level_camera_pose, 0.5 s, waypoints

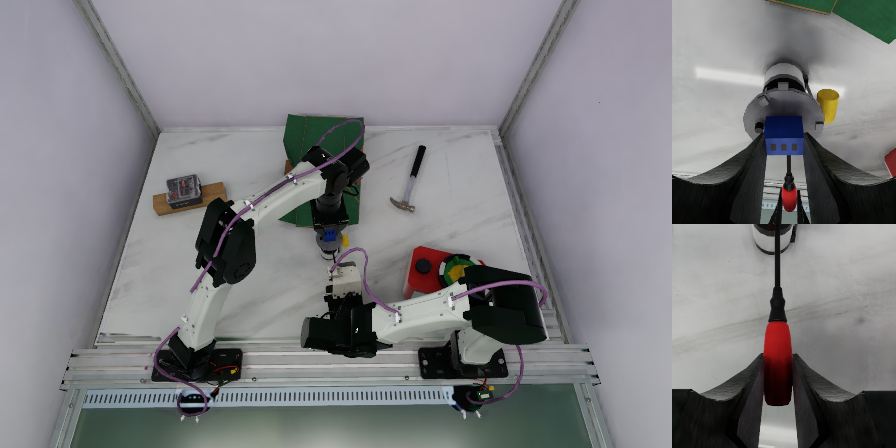R 18 883 326, -13 50 85, 99 -3 16, 23. L -14 848 490, -5 98 19, 99 2 16, 30. Camera 960, 0 86 51, 100 0 0
R505721332487550585599497516023 L497712373495598519599502516030

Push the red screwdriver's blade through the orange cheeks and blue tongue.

R503721334487550585599497516000 L497717373493598516598504517000
